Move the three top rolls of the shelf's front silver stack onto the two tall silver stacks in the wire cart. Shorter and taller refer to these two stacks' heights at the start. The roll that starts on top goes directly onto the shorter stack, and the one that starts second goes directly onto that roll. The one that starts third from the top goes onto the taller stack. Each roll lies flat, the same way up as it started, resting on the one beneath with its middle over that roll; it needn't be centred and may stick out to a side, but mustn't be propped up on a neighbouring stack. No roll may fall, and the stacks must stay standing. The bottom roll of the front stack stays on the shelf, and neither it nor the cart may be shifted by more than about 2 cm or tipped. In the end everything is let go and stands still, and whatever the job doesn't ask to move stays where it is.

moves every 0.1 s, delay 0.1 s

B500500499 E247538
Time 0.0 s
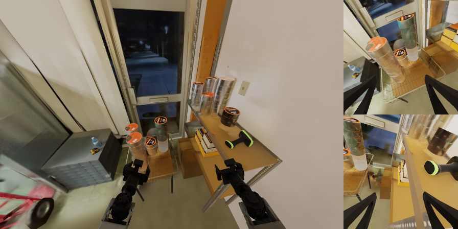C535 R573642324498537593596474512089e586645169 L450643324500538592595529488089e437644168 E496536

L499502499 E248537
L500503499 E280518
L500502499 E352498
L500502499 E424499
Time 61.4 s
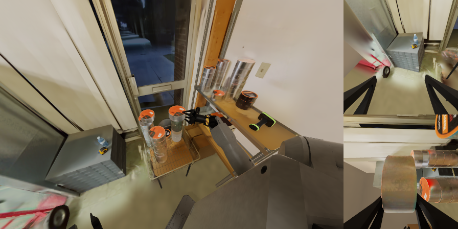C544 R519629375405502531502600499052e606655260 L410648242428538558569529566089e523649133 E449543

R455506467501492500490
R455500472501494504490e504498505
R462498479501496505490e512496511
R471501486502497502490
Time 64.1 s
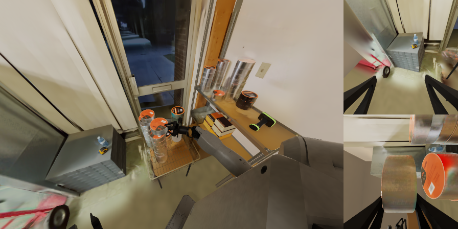C544 R490640358402499518498600500052e614652266 L410648242428538558569529566089e523649133 E449543

R500529500e508497503
R500524500e510495507
R501520500
R503517503
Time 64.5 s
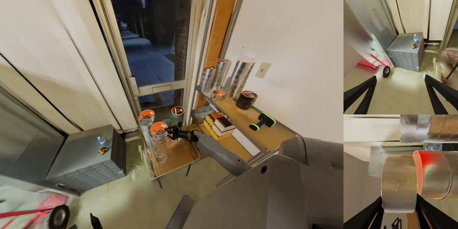C544 R490651356402500518500600499052e616651266 L410648242428538558569529566089e523649133 E449543

R502512503
R501510501e507496506
R500508500e508496507
R502508501
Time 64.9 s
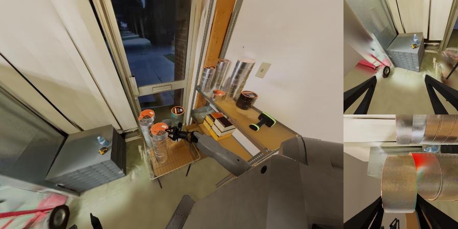C544 R490654357402499519499600500052e617650267 L410648242428538558569529566089e523649133 E449543

R502508501500500498535
R502507501500501498535
R502508500500501498531
R502511500500500497511
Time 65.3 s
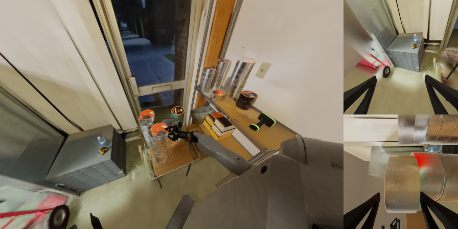C544 R490653357402498518498600500080e618650269 L410648242428538558569529566089e523649133 E449543

R502512500500500496500
R501508500
R501507500
R501504500
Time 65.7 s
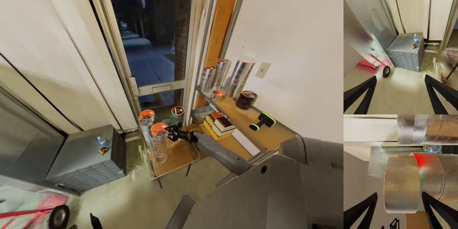C544 R490653357402499519499600500085e618650269 L410648242428538558569529566089e523649133 E449543

R501503500
hold
hold
R507501499500500500505
R514502497500500500505
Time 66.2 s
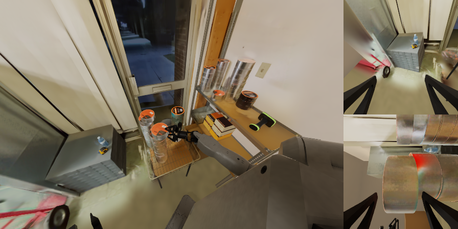C544 R490654357402499519499600501085e618650269 L410648242428538558569529566089e523649133 E449543

R524502495
R530502492
R531499491e531482494
R529498491e531481496
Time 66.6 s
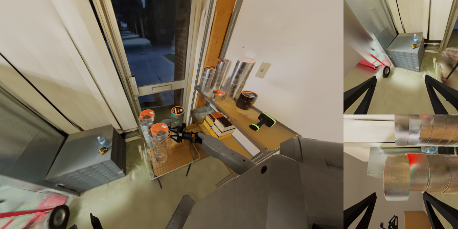C544 R499655356402500519500600500089e625646265 L410648242428538558569529566089e523649133 E449543

R524496494
R519493495
R512495495
R507495496e513491503
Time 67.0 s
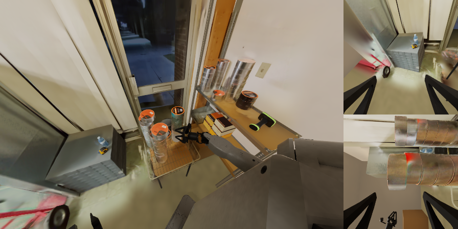C544 R509655355402502519502600501089e634640264 L410648242428538558569529566089e523649133 E449543

R503496497e510493505
R501498498
R499496499
R499496500
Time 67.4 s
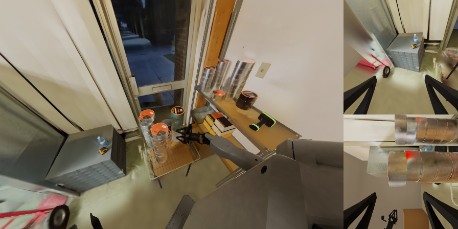C544 R510655354402502519502600500089e637638264 L410648242428538558569529566089e523649133 E449543

R499496500
R499496499
R499497499
R499498500
hold
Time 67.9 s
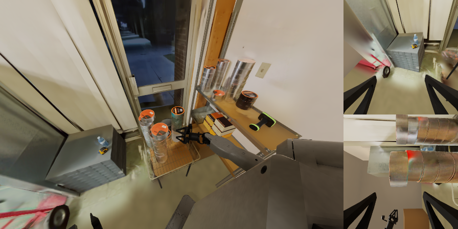C544 R510654354402501518501600501089e637638265 L410648242428538558569529566089e523649133 E449543

hold
hold
hold
hold
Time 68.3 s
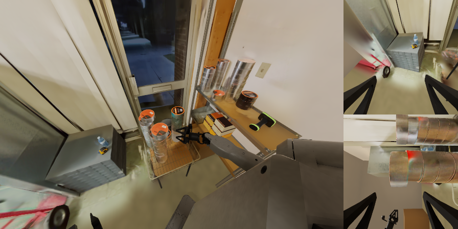C544 R510654354402501518501600501089e637638265 L410648242428538558569529566089e523649133 E449543

hold
hold
hold
hold
